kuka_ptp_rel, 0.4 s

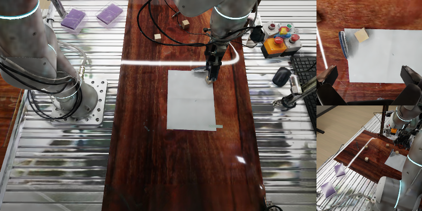R joints 13 -20 8 115 -4 46 24, 553 90 125, 2 0 -100, 0 -100 0, 98. Camera 358 -363 827, -1 39 -92, 100 1 -1

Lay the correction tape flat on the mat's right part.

PTP_REL {A1 3.84, A2 -5.61, A3 -0.18, A4 -2.09, A5 -1.51, A6 3.78, A7 3.86}
